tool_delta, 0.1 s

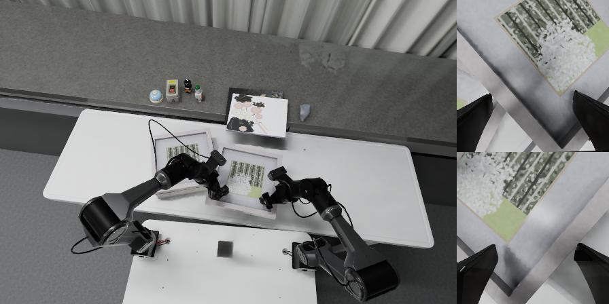R 181 866 275, -35 91 23, 87 22 45, 87. L -21 860 319, 38 91 13, 62 -15 -77, 98. Camera 1001, 2 89 46, 100 -2 0

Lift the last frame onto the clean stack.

R558456501505516493499 L488487487498506496499
